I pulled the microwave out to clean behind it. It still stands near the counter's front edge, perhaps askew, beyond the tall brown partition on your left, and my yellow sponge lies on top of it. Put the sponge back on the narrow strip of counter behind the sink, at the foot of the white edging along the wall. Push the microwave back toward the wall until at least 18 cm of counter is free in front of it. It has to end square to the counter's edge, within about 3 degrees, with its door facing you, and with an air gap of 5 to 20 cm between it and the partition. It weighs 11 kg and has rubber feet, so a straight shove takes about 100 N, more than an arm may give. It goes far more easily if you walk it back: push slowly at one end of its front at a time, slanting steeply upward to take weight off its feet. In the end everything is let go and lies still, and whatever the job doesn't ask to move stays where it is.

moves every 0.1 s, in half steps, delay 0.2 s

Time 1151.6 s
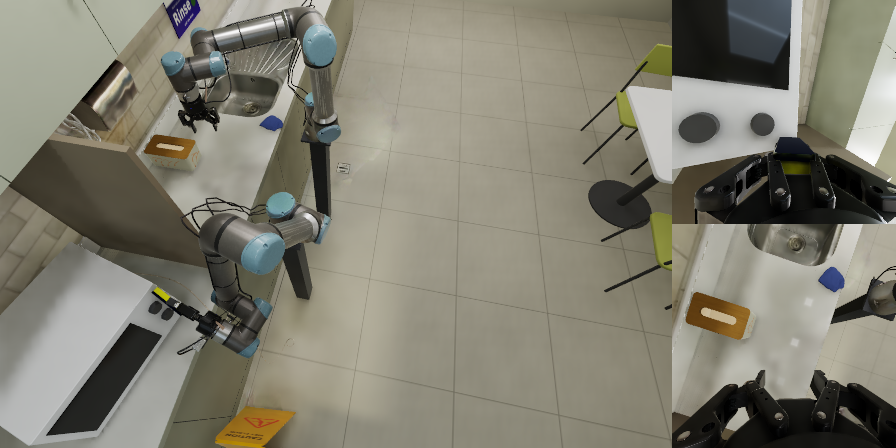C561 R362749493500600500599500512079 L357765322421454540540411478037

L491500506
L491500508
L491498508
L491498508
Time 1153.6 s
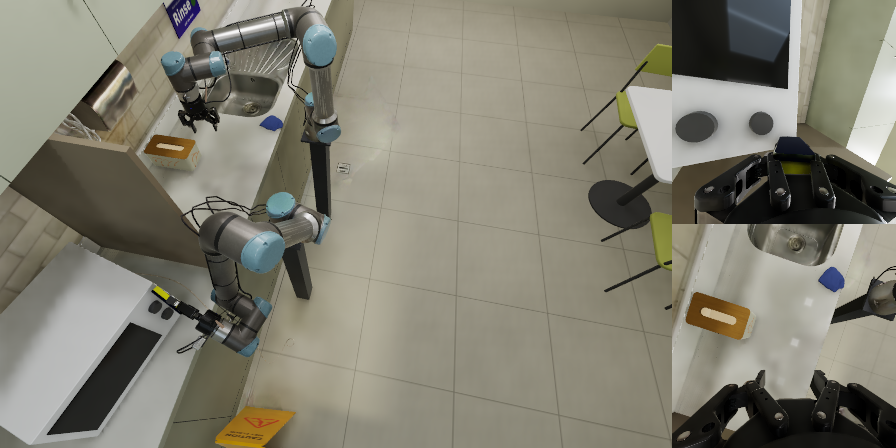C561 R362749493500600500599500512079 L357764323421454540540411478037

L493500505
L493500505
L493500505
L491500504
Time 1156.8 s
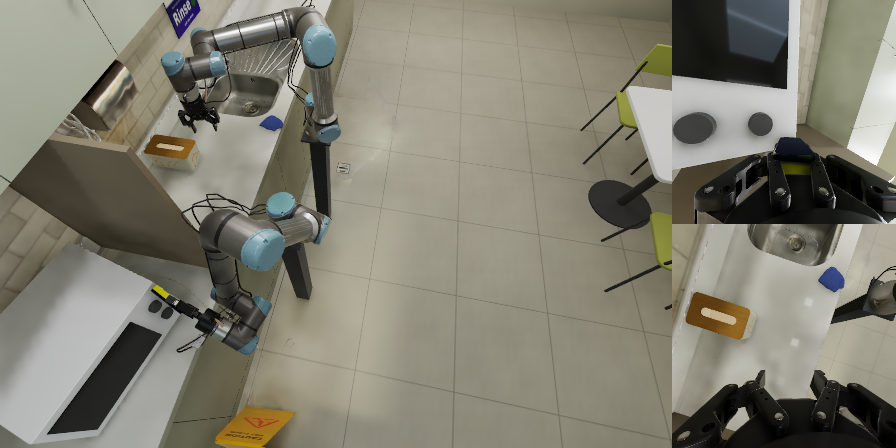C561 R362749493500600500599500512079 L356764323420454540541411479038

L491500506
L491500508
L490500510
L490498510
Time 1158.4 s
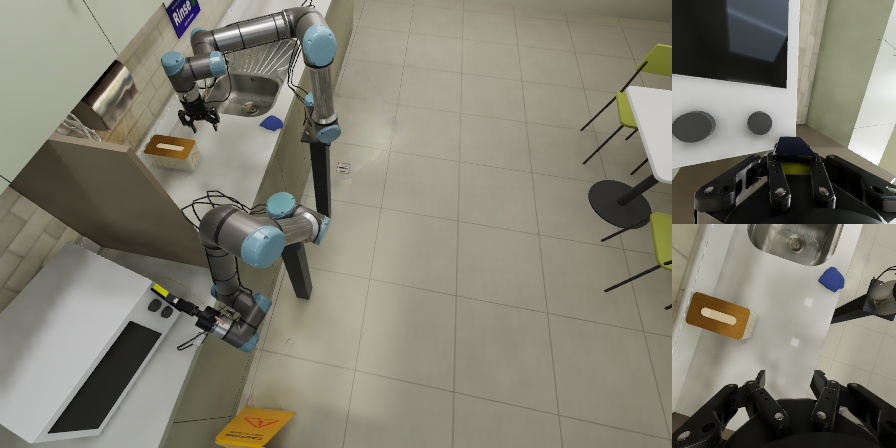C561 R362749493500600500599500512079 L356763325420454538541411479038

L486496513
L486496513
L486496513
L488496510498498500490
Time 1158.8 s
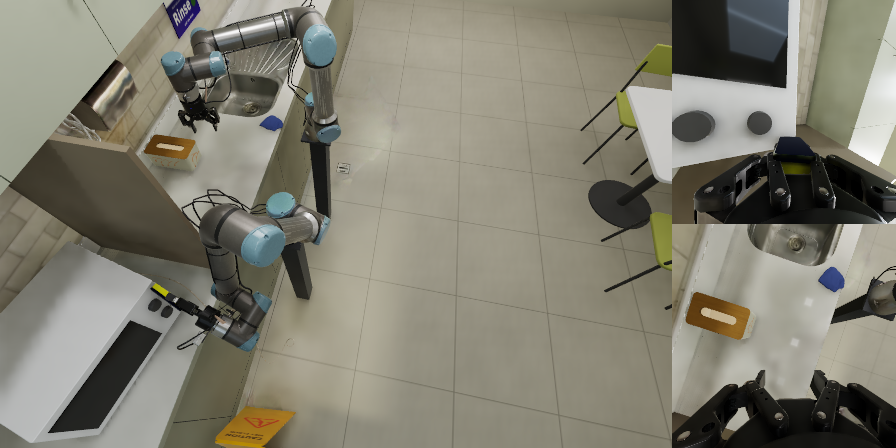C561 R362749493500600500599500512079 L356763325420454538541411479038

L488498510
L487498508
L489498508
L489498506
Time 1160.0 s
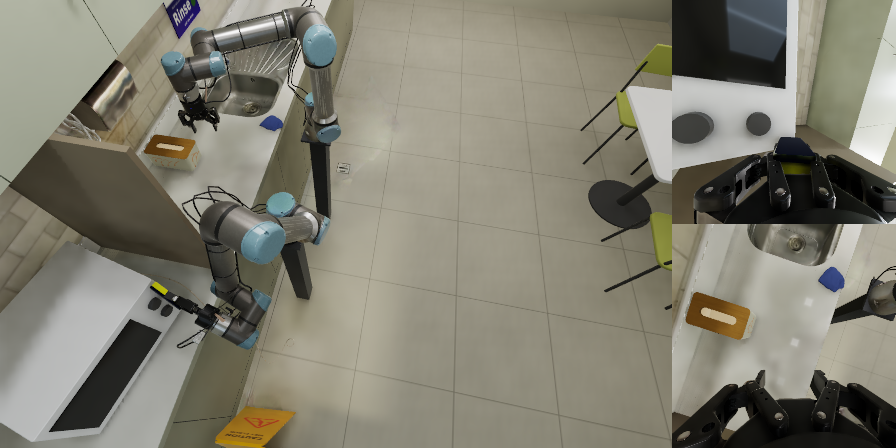C561 R362749493500600500599500512079 L355763326419454537541411480038

L491500504
L491500504
L493500505
L493500505
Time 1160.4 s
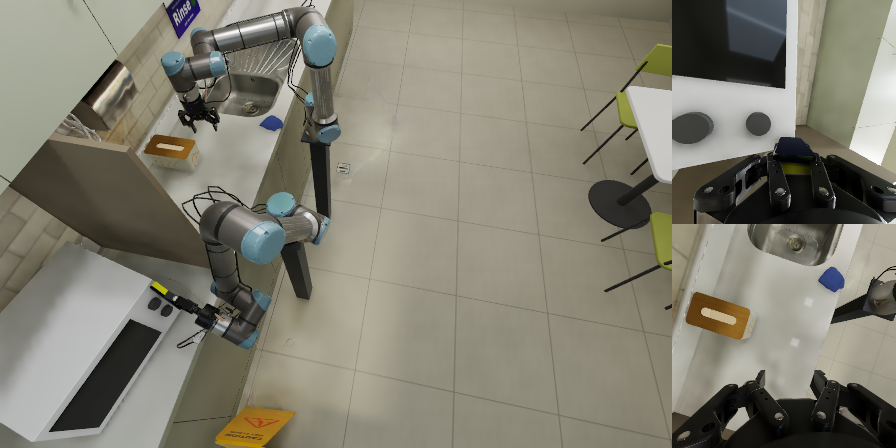C561 R362749493500600500599500512079 L355763326419454537541411480038

L491500504
L491500504
L492500503
L492500503
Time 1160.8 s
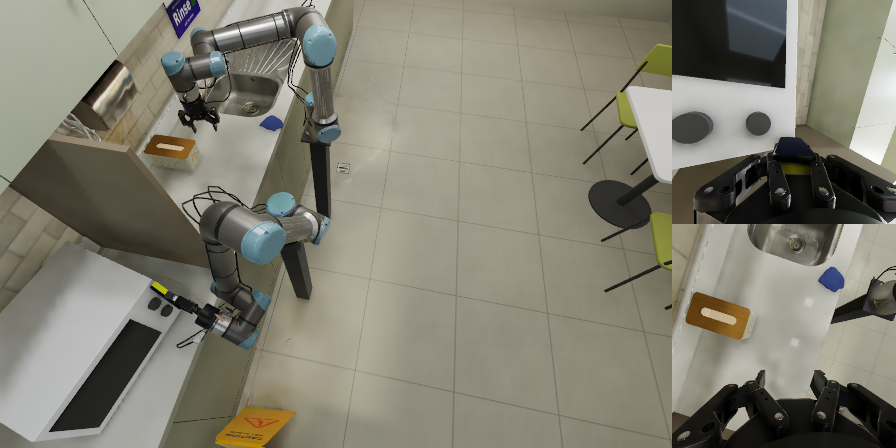C561 R362749493500600500599500512079 L355763326419454537541411480038

L492500503
L491502504
L490502502
L492500503
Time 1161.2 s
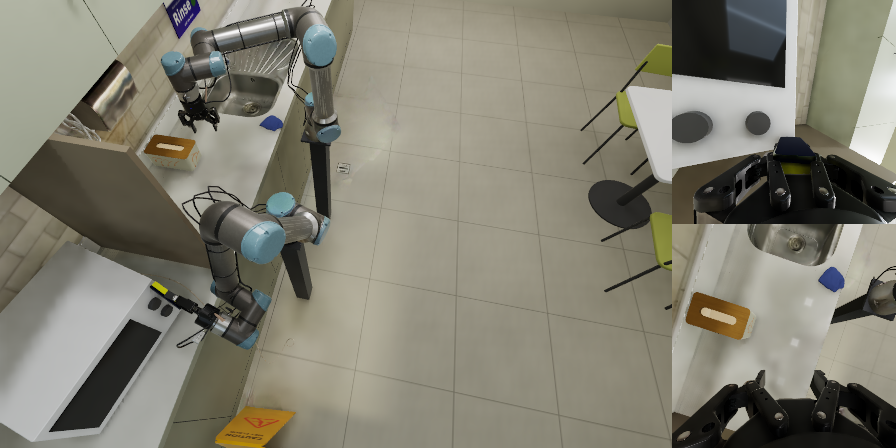C561 R362749493500600500599500512079 L355763326419454537541411480038

L493500505
L493500505
L492502503
L492502503
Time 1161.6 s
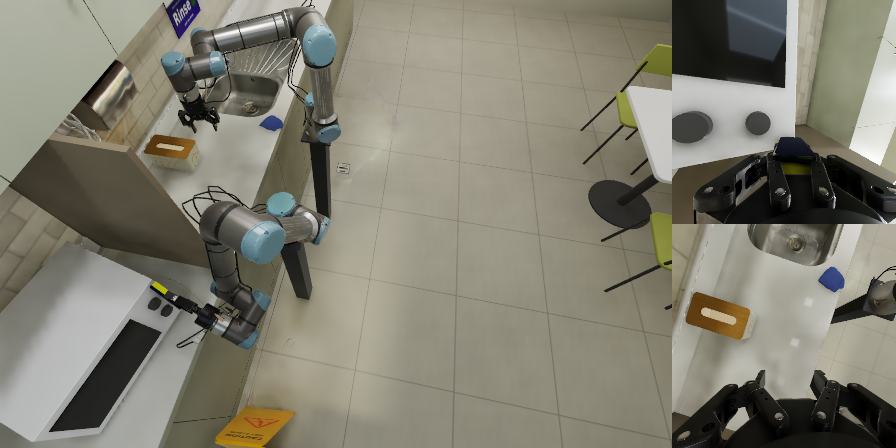C561 R362749493500600500599500512079 L355763326419454537541411480038

L492500503
L492500503
L492502503
L492502503
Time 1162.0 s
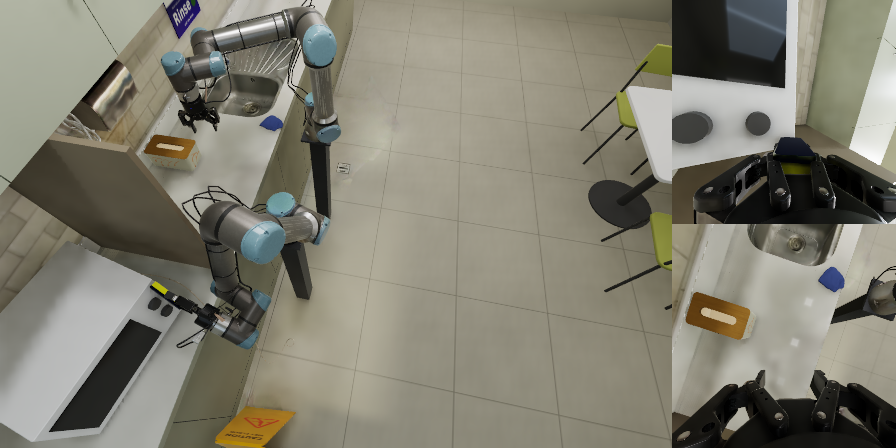C561 R362749493500600500599500512079 L355763326419454537541411480038

L492502503
L492502503
L492500503
L492502503
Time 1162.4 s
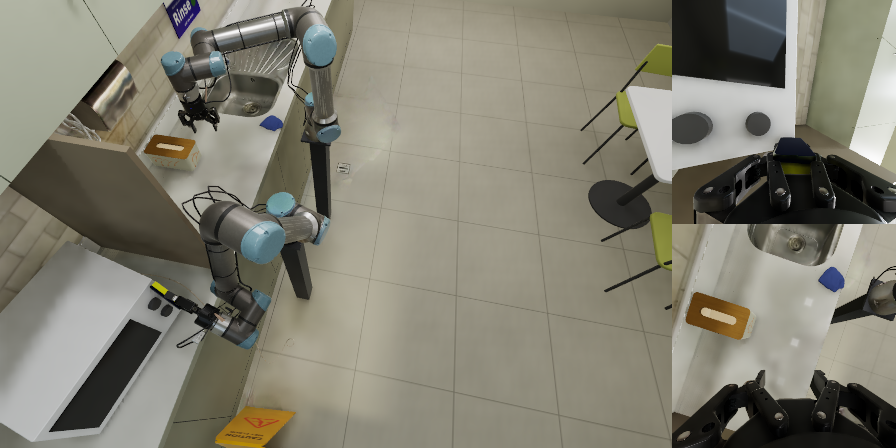C561 R362749493500600500599500512079 L355763326419454537541411480039

L492502503
L492502503
L492500503
L492500503
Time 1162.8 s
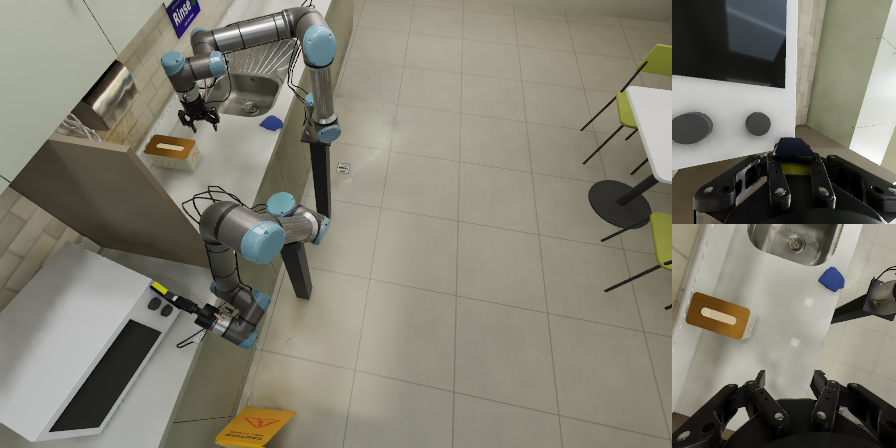C561 R362749493500600500599500512079 L355763326419454537541411480039

L492502503
L492502503
L494502503
L494500503
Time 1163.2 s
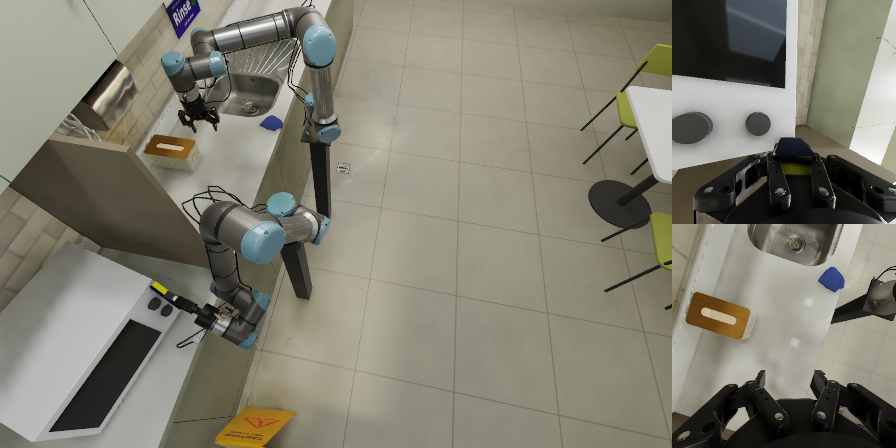C561 R362749493500600500599500512079 L355763326419454537541411480039

L492502503
L492500503
L491500506
L491500508
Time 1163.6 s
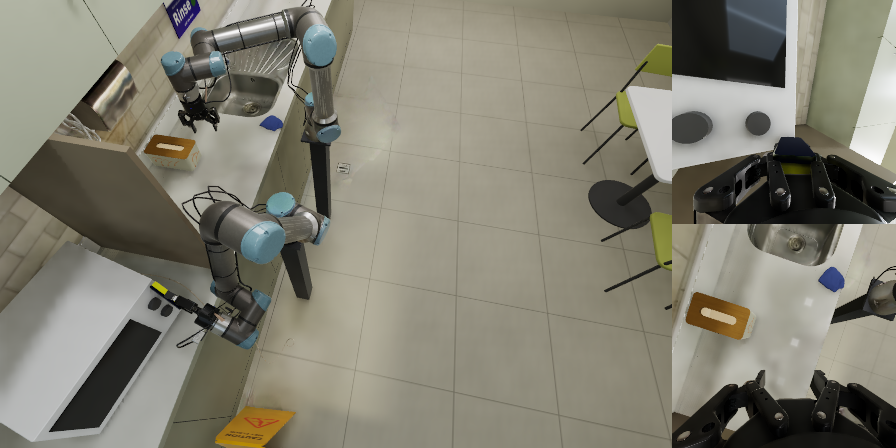C561 R362749493500600500599500512079 L355763326419454537541411480039

L492500510
L490498512
L488498512
L488498514
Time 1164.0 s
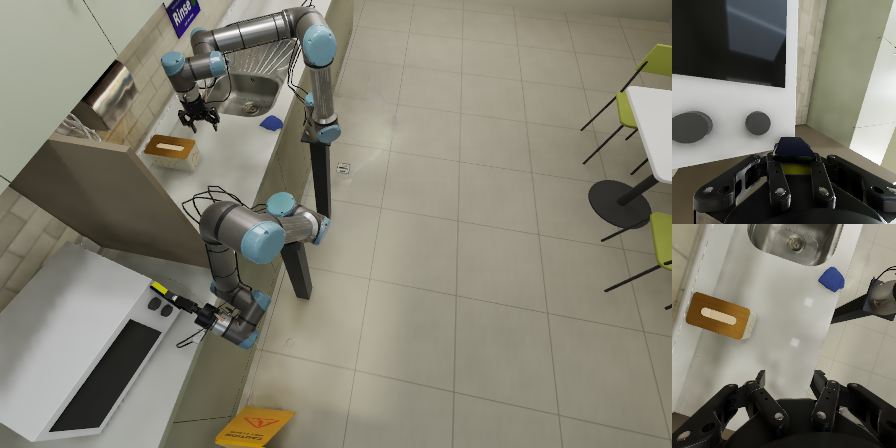C561 R362749493500600500599500512079 L355763326419454537541411480039

L488498514
L486498515
L486498515
L484498515
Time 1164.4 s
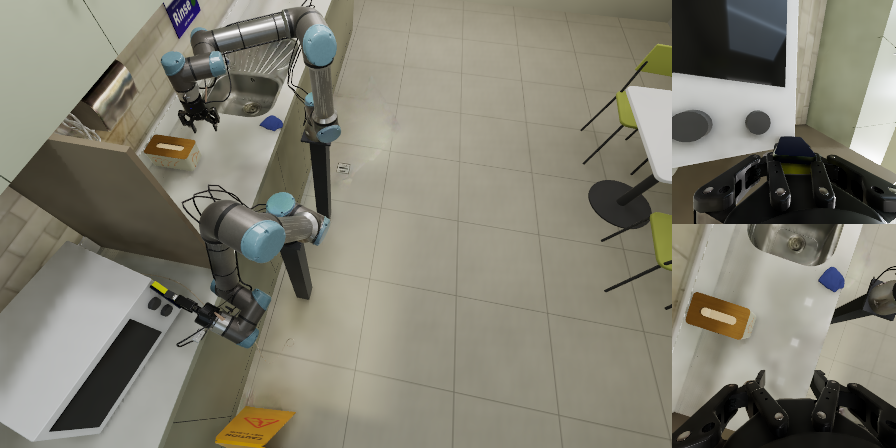C561 R362749493500600500599500512079 L355762327419454537541411480039

L486498515
L484496515
L484496515
L486496515500500500490
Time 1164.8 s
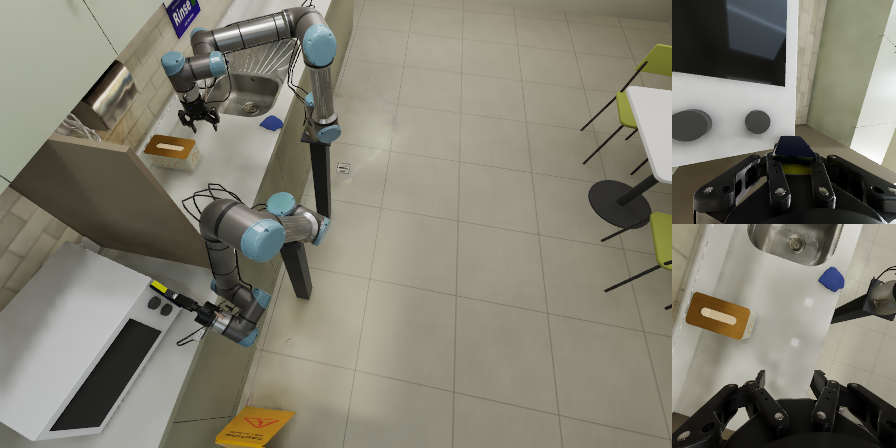C561 R362749493500600500599500512079 L354762328419454537541411480039

L484496515
L482496515
L484496515
L482496515
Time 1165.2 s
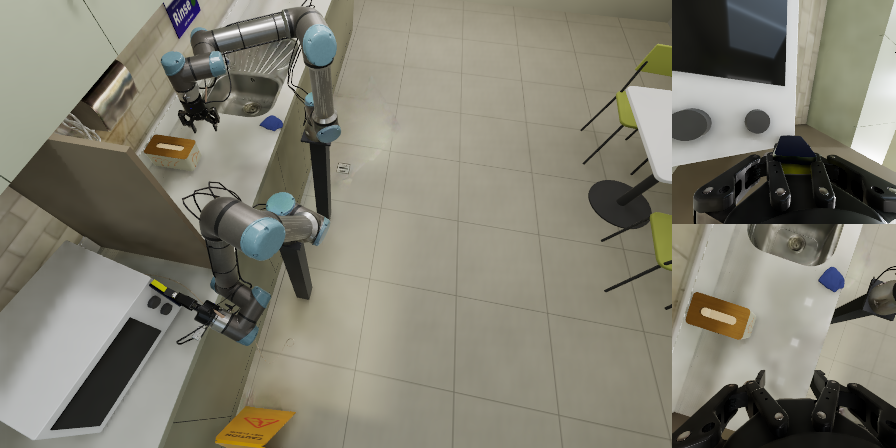C561 R362749493500600500599500512079 L354762329419455537541411480039

L482496515
L482496515
L484496513
L482496513500498500490
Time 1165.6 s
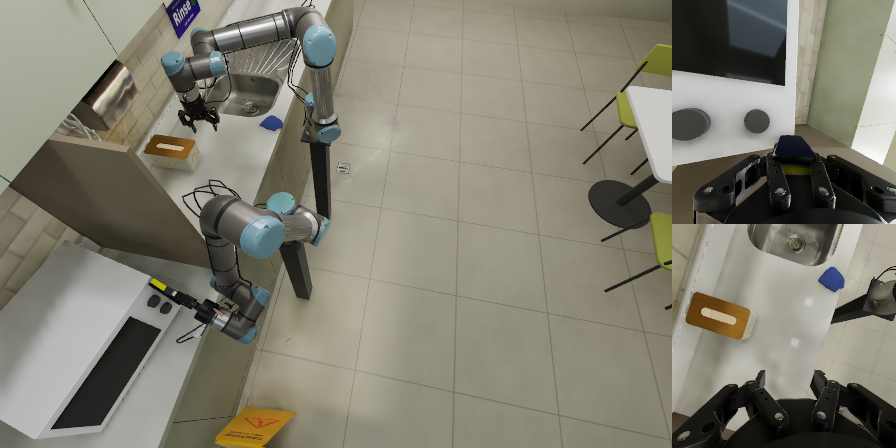C561 R362749493500600500599500512079 L354762330419454537541411480039

L482496513
L484496513
L482496515
L482496515
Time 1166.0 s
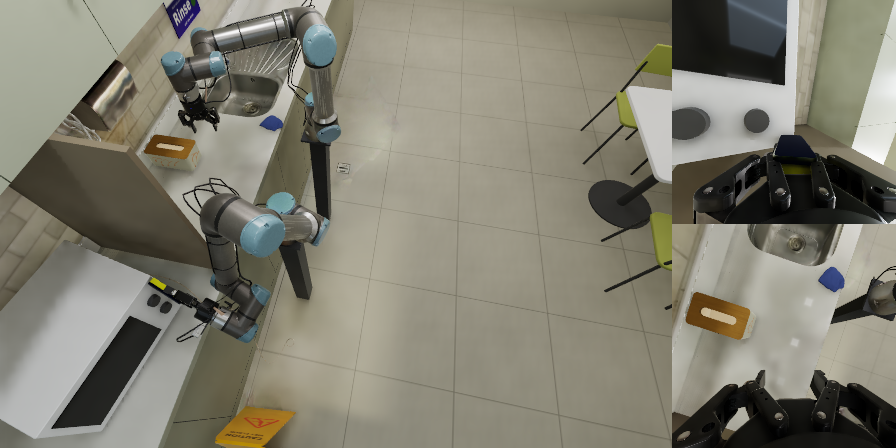C561 R362749493500600500599500512079 L353762331419455536541411480039

L482496515
L482496515
L481496516
L482496515
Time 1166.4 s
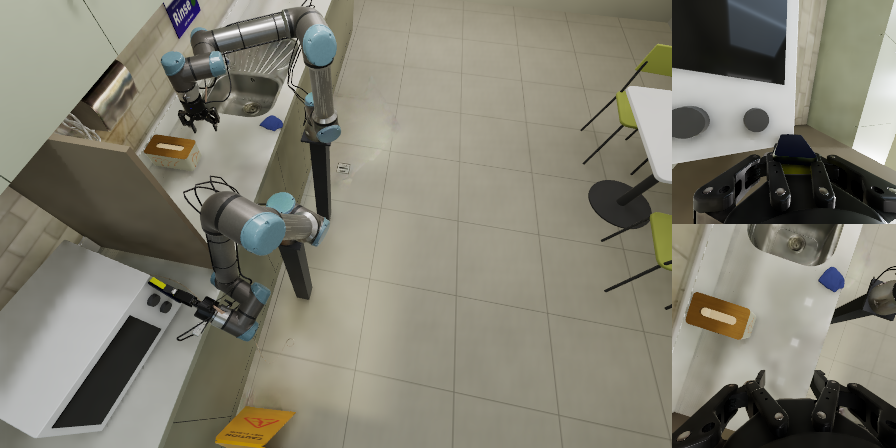C561 R362749493500600500599500512079 L353762331418455535541411480039

L484496513
L482496511
L484496511
L485496509
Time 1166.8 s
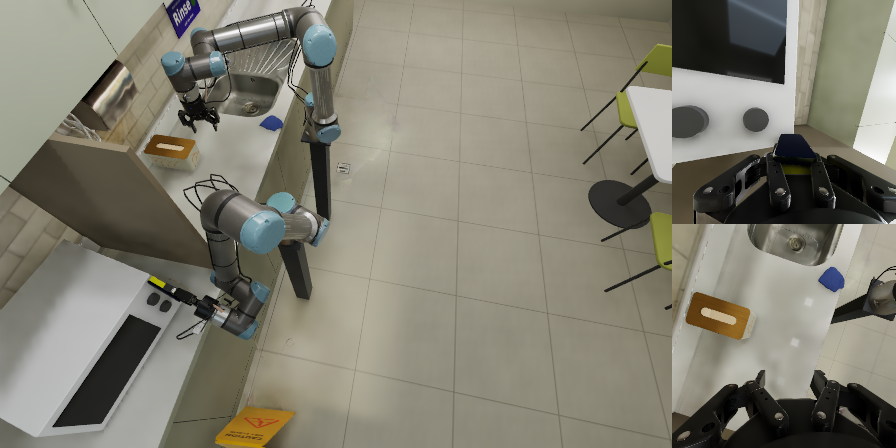C561 R362749493500600500599500512079 L353761332418455535541411480039

L485498509
L485498507
L487498506
L487498506
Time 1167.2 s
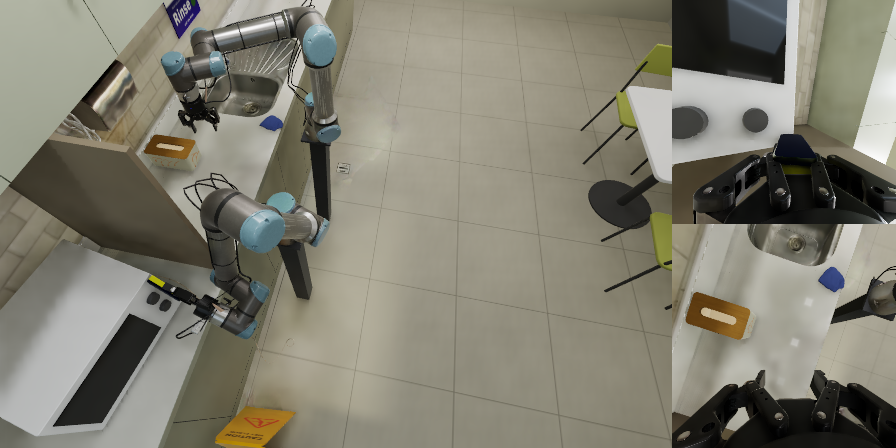C561 R362749493500600500599500512079 L352761333418455535541411480039

L487498506
L489498506
L489498504
L489498504
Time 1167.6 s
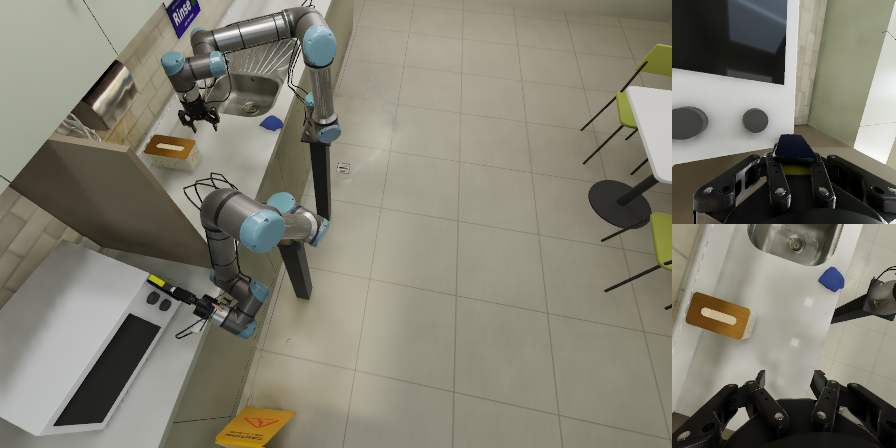C561 R362749493500600500599500512079 L352761333418455535541411480039

L489498504
L491498504
L491498504
L491500504
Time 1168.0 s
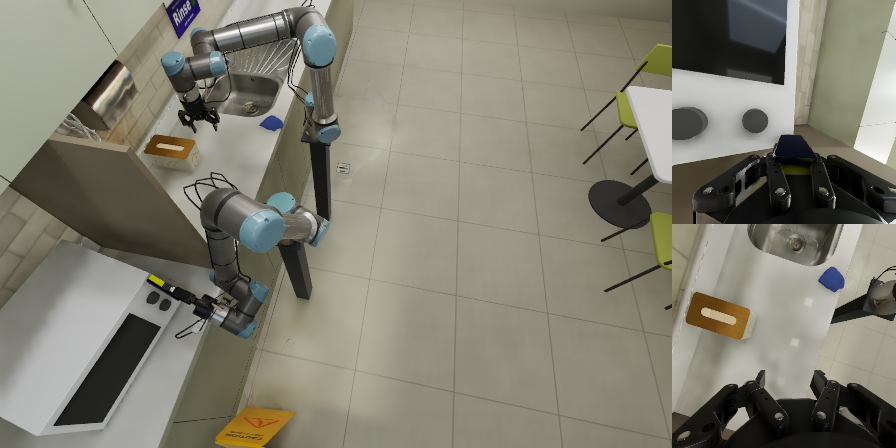C561 R362749493500600500599500512079 L352761333418454535541411480040

L490500502
L491500504
L492498503
L490500502
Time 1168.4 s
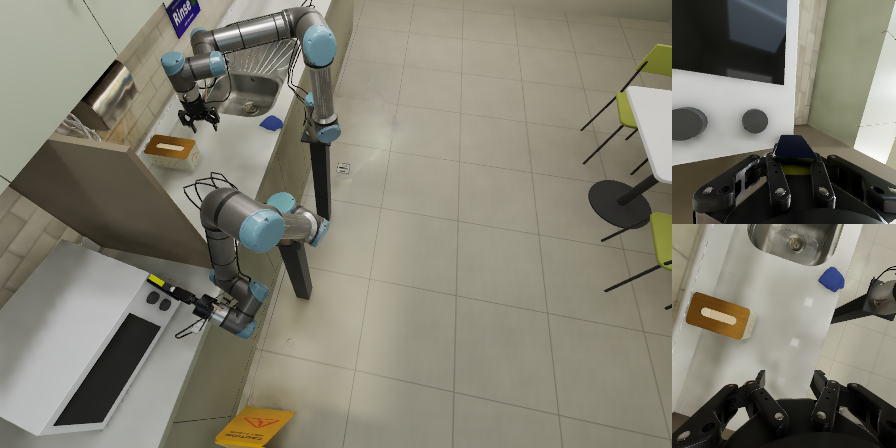C561 R362749493500600500599500512079 L352761333418454535541411480040

L490502502
L492500503
L492500503
L492500503
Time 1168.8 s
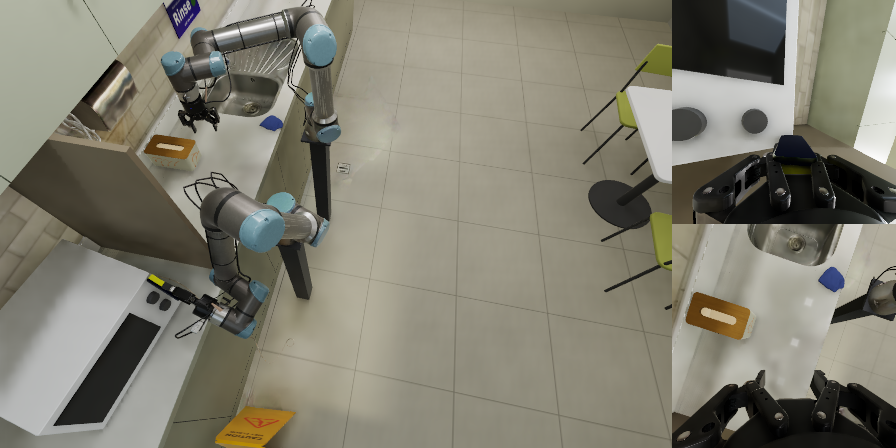C561 R362749493500600500599500512079 L352761333418454535541411480040

L490502502
L490502502
L492500503
L492500503
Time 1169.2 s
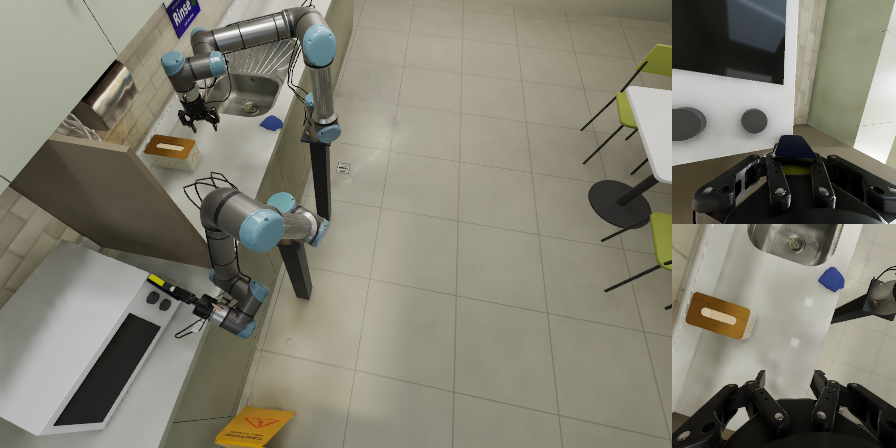C561 R362749493500600500599500512079 L352761333418454535541411481040

L491502504
L490502502
L492502503
L492500503
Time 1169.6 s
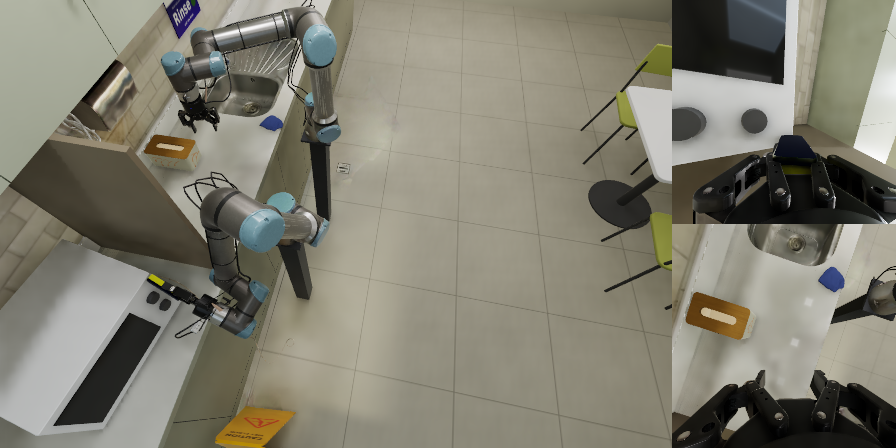C561 R362749493500600500599500512079 L352761333418454535541411481040

L492502503
L490502502
L492502503
L492502503
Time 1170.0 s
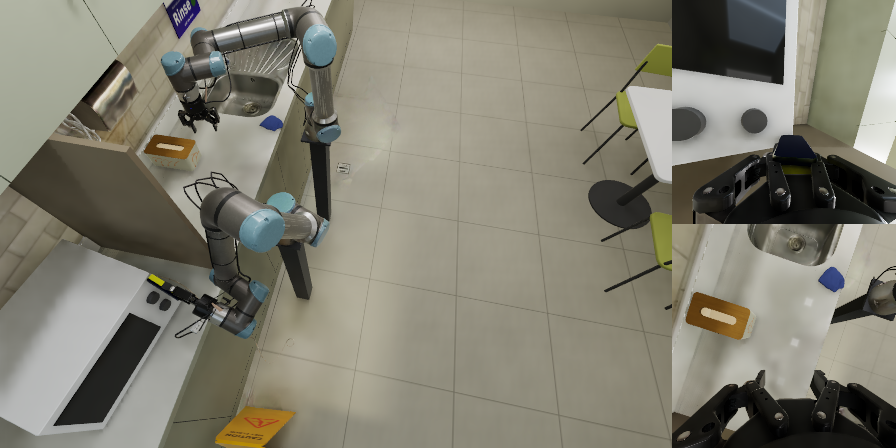C561 R362749493500600500599500512079 L352761333418454535541411481040

L492502503
L492502501
L492502501
L492502503
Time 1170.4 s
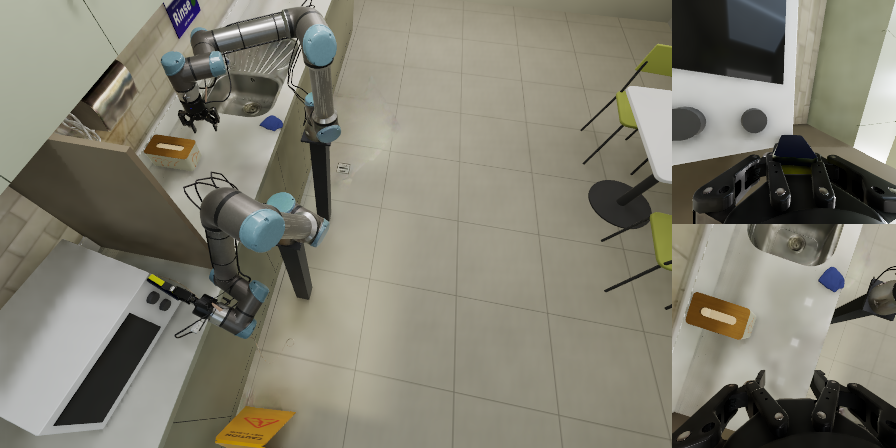C561 R362749493500600500599500512079 L352761333418454536541411481040

L492502503
L492502501
L492502501
L492502503
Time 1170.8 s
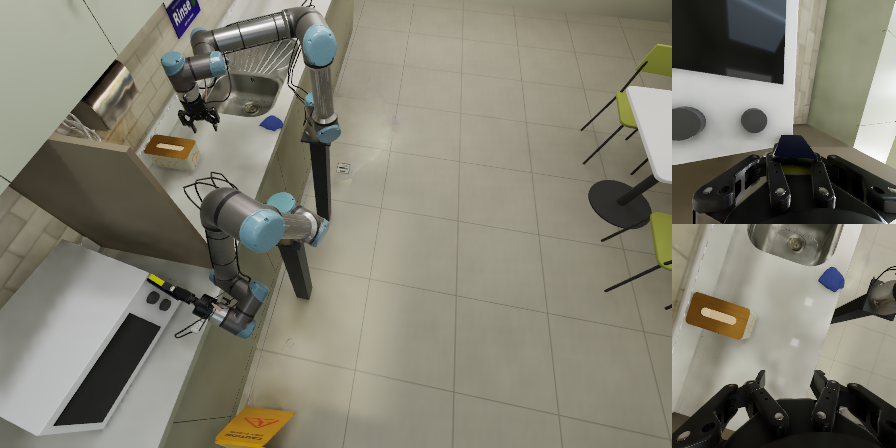C561 R362749493500600500599500512079 L352761333418454536541411481040

L492502503
L492502503
L492502501
L491500504
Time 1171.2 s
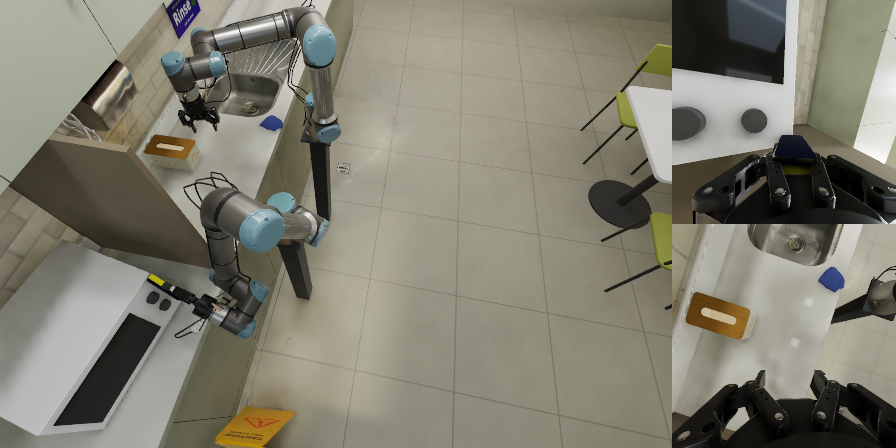C561 R362749493500600500599500512079 L352761333418454536541411481040

L491500506
L489500508
L487500508
L488498512
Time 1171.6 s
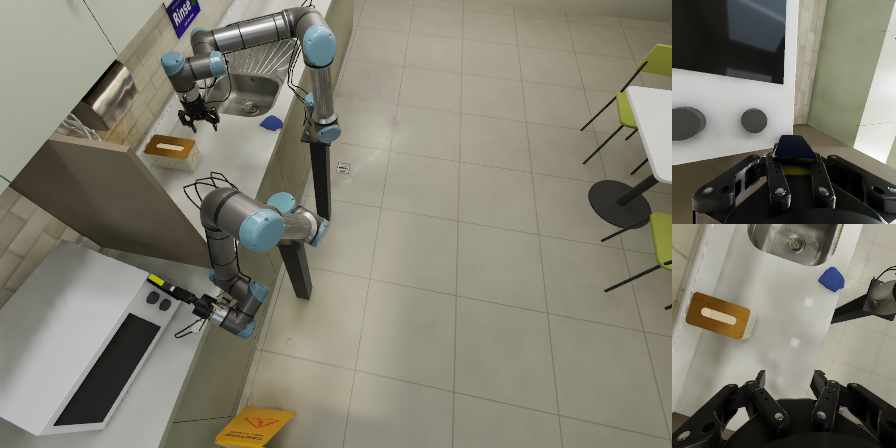C561 R362749493500600500599500512079 L352761333418454535541411481040

L486498513
L484498513
L482498515
L484498513
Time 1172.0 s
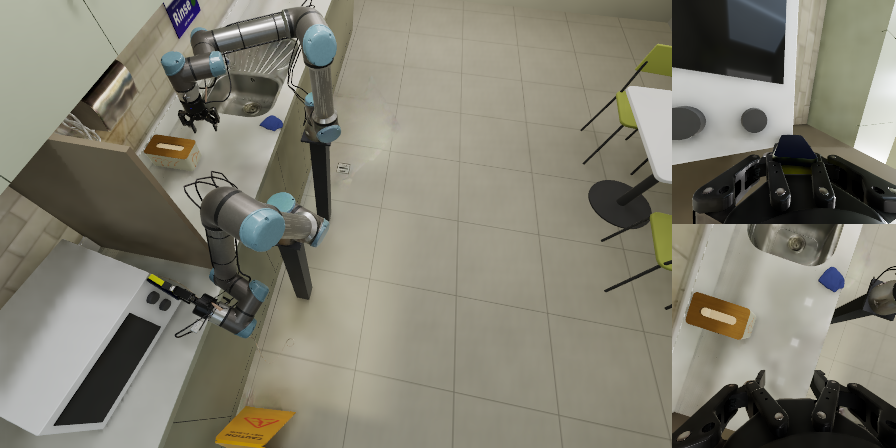C561 R362749493500600500599500512079 L351761334418454535541411481040

L482498515
L482498513498500500490
L484496513
L482496513
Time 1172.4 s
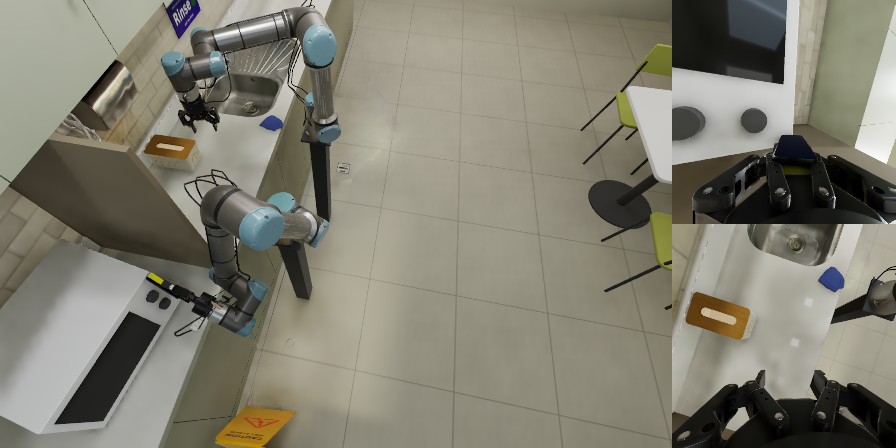C561 R362749493500600500599500512079 L351760335418454535541411481040

L482496513
L484496513
L482496513
L480496514
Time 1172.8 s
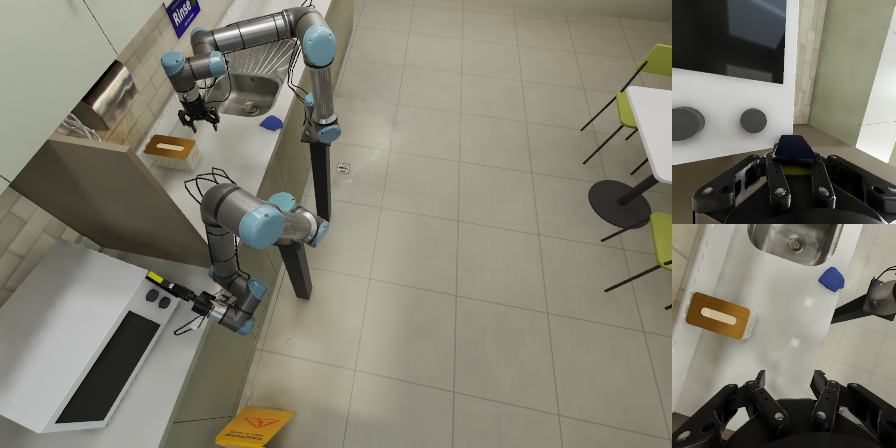C561 R362749493500600500599500512079 L350760336418455535541411481040

L482496513
L481496516
L479496516
L479496516
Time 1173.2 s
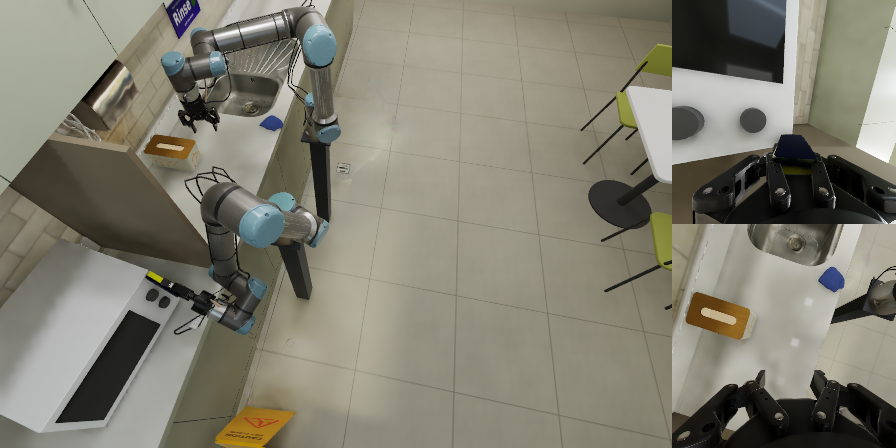C561 R362749493500600500599500512079 L350760336418455535541411481040

L480496514
L480496514
L480496514
L480496512
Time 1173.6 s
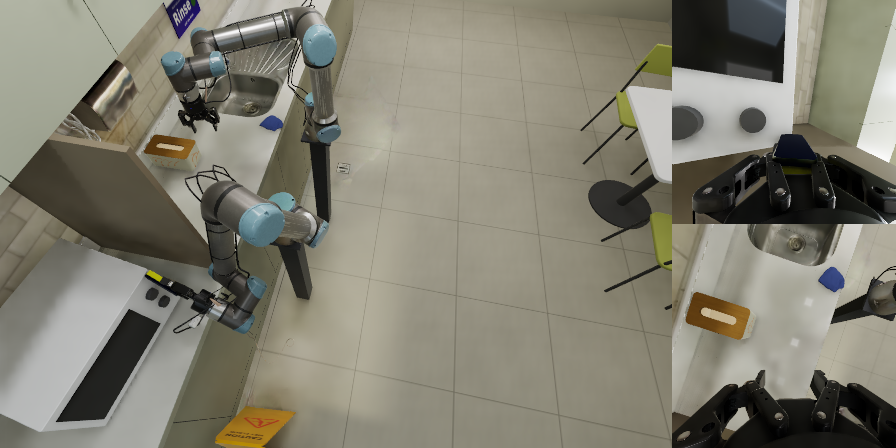C561 R362749493500600500599500512079 L350760337418455535541411481040

L480496512
L480496512
L480496512
L480496512
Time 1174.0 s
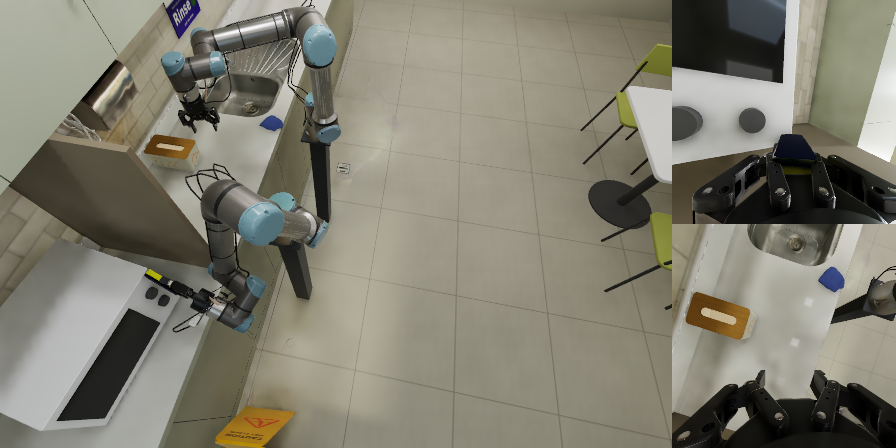C561 R362749493500600500599500512079 L349760338418455535541411481040

L478494514
L478494514
L478496514
L478496512
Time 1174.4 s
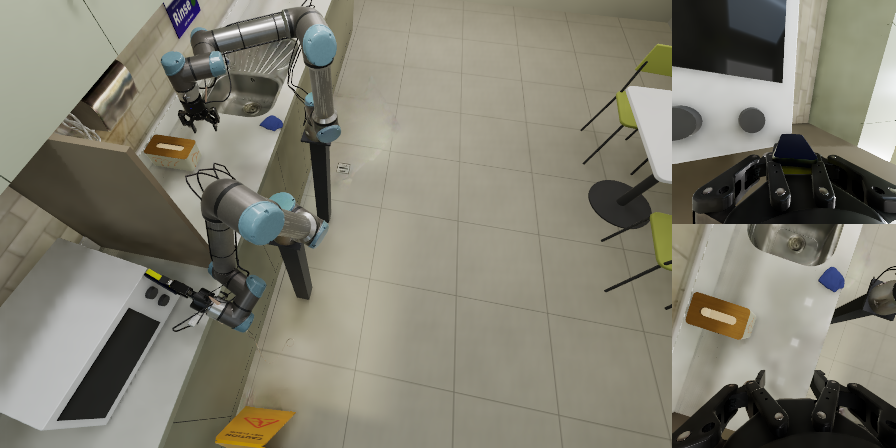C561 R362749493500600500599500512079 L349760338418455535541411481040

L480496512
L478496512500498502490
L478496512
L479496510
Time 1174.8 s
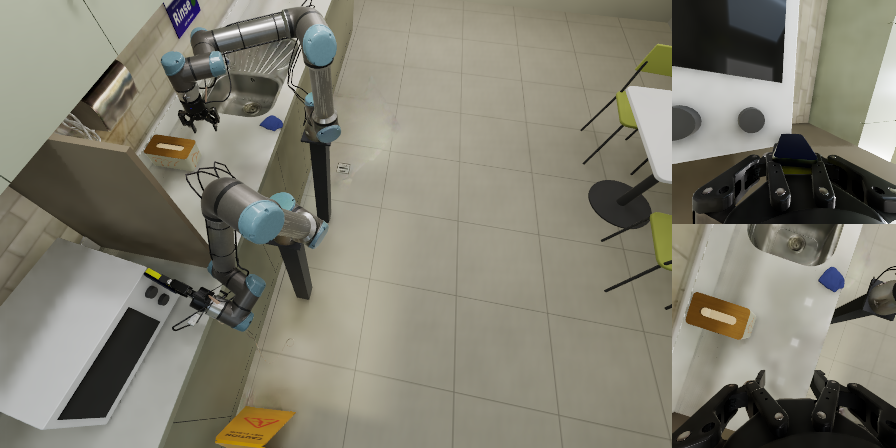C561 R362749493500600500599500512079 L349759339418455535541411481040

L479496510
L481496508
L483498507
L483498505
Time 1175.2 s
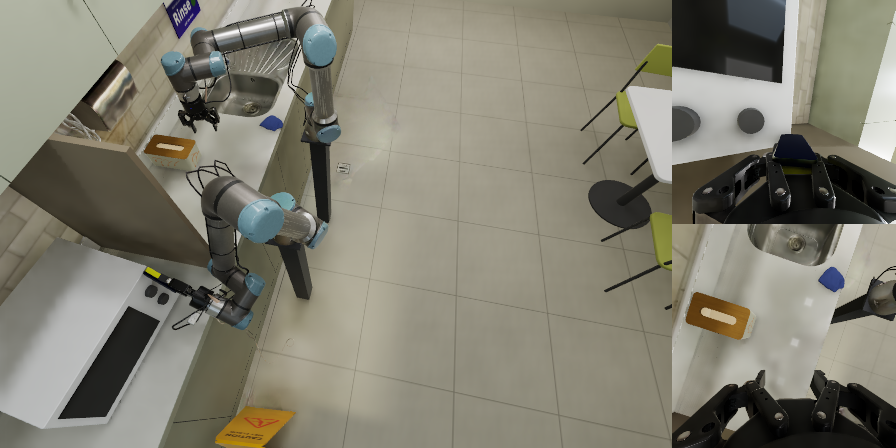C561 R362749493500600500599500512079 L348759340418454534542411481040

L485498505
L487498504
L485498505
L485500505
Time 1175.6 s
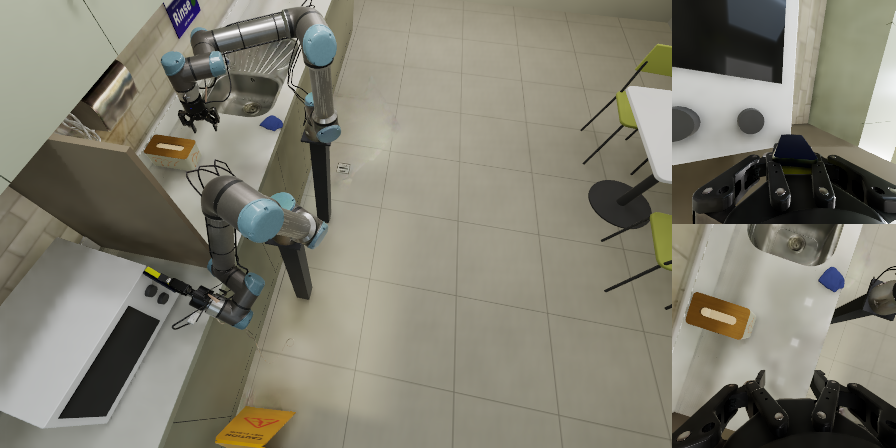C561 R362749493500600500599500512079 L348759340418454534542411481041

L487500504
L489498504
L489498504
L488500502
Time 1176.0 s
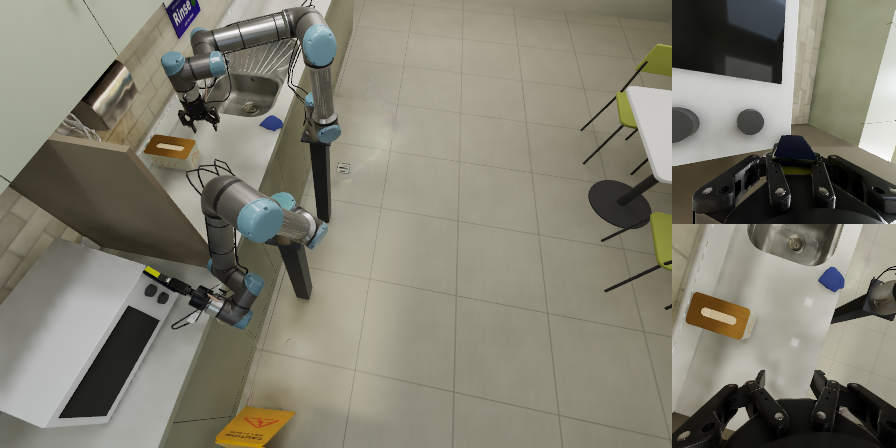C561 R362749493500600500599500512079 L347759340418454534542411481041

L488500502
L491500504
L489500504
L488500502
